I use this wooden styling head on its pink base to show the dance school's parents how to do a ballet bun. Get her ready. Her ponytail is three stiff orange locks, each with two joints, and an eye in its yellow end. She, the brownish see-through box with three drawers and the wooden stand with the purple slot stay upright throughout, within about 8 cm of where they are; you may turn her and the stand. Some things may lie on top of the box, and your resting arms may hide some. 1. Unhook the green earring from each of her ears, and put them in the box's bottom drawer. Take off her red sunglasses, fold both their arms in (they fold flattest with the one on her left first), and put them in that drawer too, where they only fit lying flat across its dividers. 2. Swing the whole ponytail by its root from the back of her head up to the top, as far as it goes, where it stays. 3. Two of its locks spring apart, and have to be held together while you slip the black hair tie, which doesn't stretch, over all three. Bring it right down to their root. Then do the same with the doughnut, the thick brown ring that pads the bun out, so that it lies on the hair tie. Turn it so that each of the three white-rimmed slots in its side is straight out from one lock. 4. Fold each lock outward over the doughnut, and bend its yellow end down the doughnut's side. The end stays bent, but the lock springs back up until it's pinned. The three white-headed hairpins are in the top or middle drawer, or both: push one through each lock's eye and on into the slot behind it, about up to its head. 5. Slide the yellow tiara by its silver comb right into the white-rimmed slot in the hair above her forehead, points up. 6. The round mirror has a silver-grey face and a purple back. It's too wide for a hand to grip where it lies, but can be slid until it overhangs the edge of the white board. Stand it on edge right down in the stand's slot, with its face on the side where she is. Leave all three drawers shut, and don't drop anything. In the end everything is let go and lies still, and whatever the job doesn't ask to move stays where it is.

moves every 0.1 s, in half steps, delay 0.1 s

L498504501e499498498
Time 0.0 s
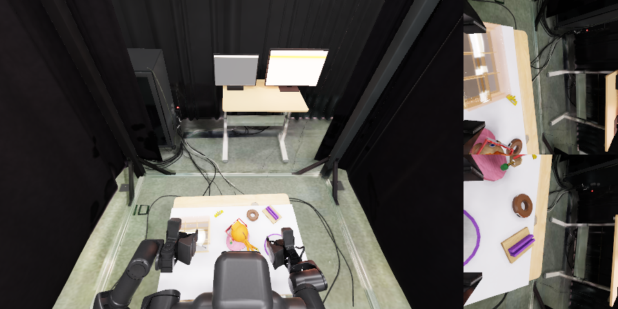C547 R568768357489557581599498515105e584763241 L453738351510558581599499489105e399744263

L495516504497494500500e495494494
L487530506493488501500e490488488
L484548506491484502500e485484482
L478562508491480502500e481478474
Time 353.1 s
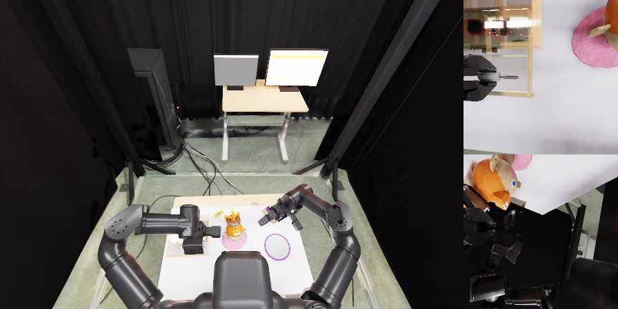C547 R543745359415521452493405471000e611689326 L462776340501600494505494400011e410671314

L500468500
L501480502
L501492502
hold
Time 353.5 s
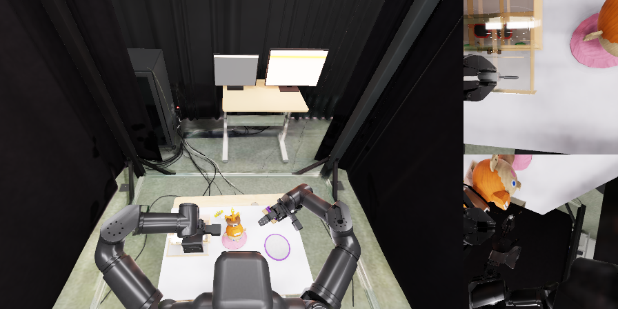C547 R543745359415521452493405471000e611689326 L463771340501600494505494400011e409668313

hold
R498500501e500500500
R492502506500504497500e497500503
R486506514499510496500e495502504
R478508521497514497500e492504506
R473510528496516495500e488504507
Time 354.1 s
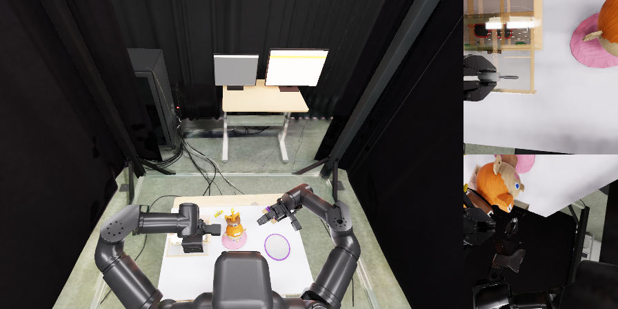C547 R541746361413522456490405472000e611689326 L463771340501600494505494400011e409668313

R470514533496518493500e485506510
R467516535495522491500e485506510
R464514538492524491500e483508511
R464516538490524488500e481510511
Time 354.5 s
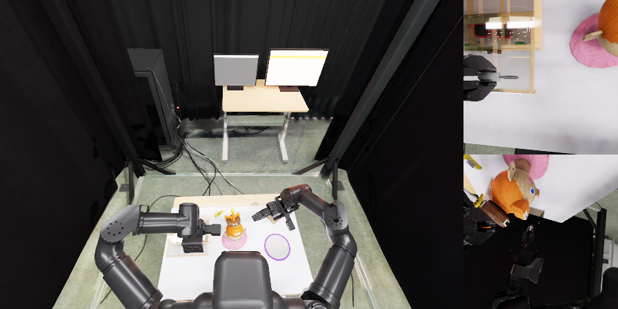C547 R535749368409526469481405477000e608690328 L463771340501600494505494400011e409668313

R464516538487524488500e479512512
R463510537485522489500e478512514
R464510535485522489500e476512512
R465506532484520487500e476512512
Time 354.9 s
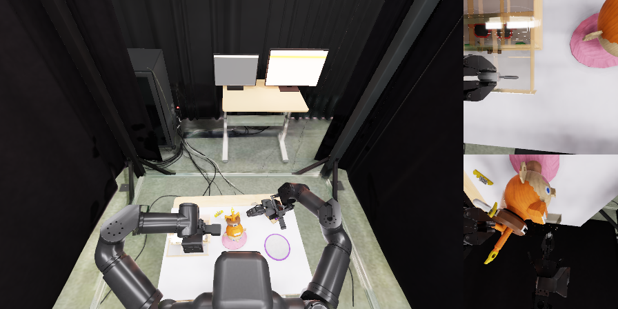C547 R527751376407532482469405490000e604692330 L463771340501600494505494400011e409668313

R467504526483516489500e476512512
R465498524481514490500e473514512
R467496520481512490500e475514511
R470490514482510494500e476514509
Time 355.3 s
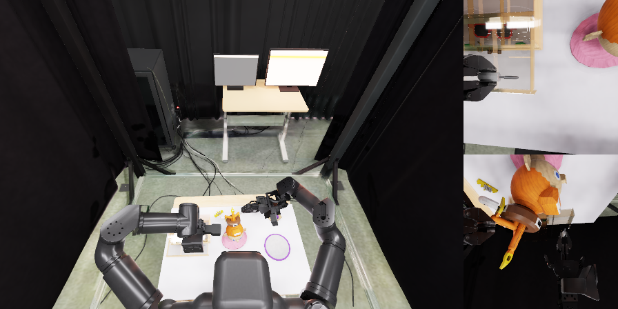C547 R521752381408539489461408507000e600694332 L463771340501600494505494400011e409668313

R472486510482506494500e476512509
R475486508484504493500e475514511
R477482507486502496500e478512508
R480480504487500497500e478512508
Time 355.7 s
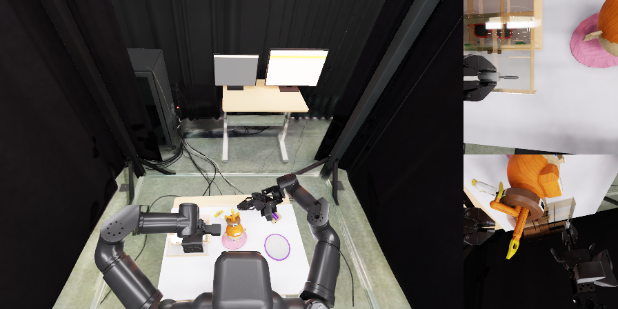C547 R516749383410542488457412520000e596697334 L463771340501600494505494400011e409668313

R483480504489500499500e480512507
R486480502492498499500e481512505
R490482501493498498500e483510504
R488482502494498500500e485508504
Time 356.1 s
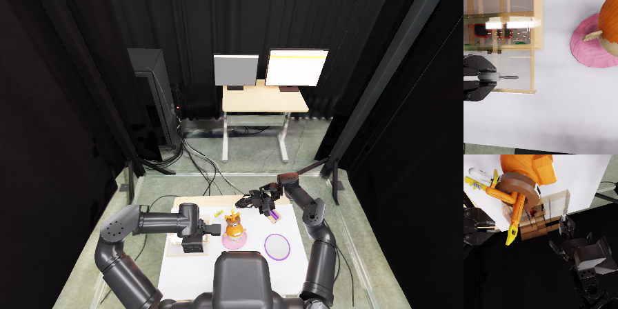C547 R513745384411542485455415527000e592699335 L463771340501600494505494400011e409668313

R491486502e485508504
R493490501497498503500e487508503
R497494500e491506502
R497502500e496502501
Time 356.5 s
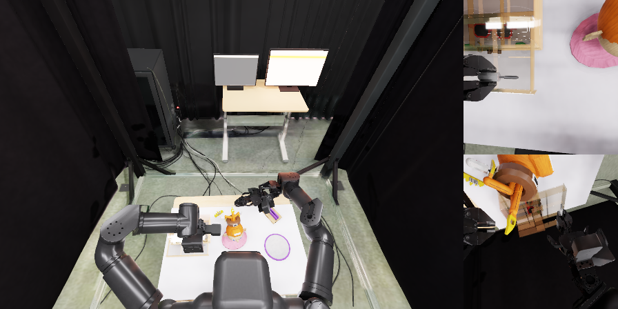C547 R512742384410541483456415528000e590700336 L463771340501600494505494400011e409668313

hold
hold
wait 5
R481508495
R461516491
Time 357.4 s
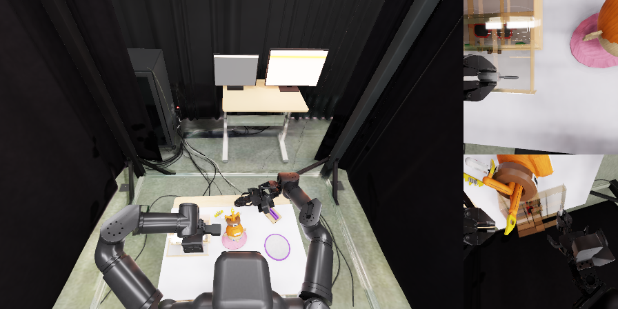C547 R511742384410541483456415529000e590700336 L463771340501600494505494400011e409668313

R464506476
R480492467
R503480461
R513478453
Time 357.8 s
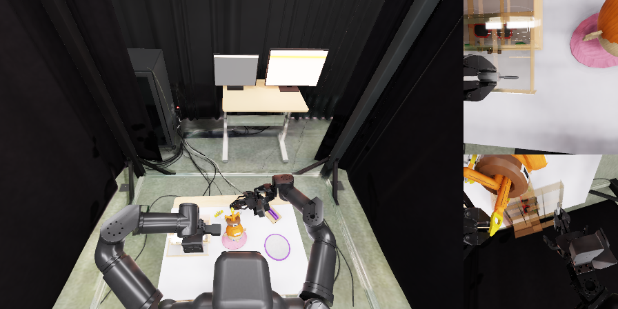C547 R506744380410541482456415529000e594698335 L463771340501600494505494400011e409668313

R516490447
R516500450
R511504467
R508510478
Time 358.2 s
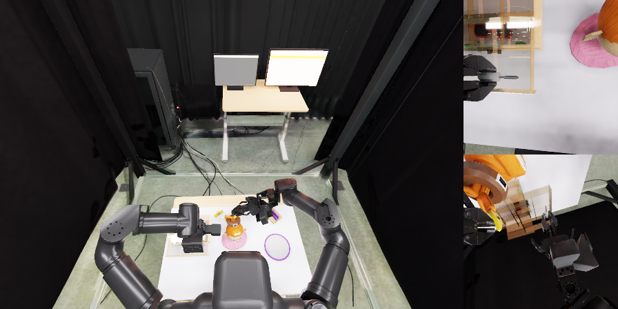C547 R508743371411541482456415529000e604693330 L463771340501600494505494400011e409668313

R506516482
R507516484
R505514488
R504514492
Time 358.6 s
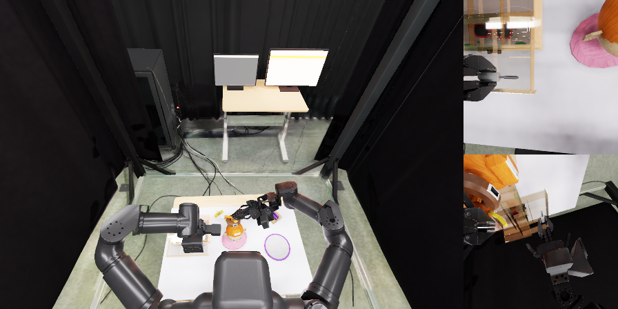C547 R509745367411541482455415528000e607693329 L463771340501600494505494400011e409668313

R503514495
R502510496
R500510500
R500512503
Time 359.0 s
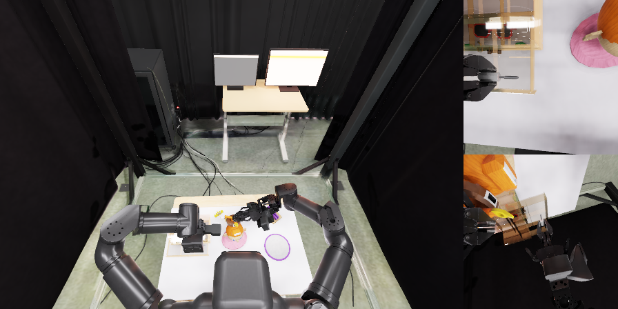C547 R510748366411541482455415528000e607695329 L463771340501600494505494400011e409668313

R501512504
R498506501
hold
hold
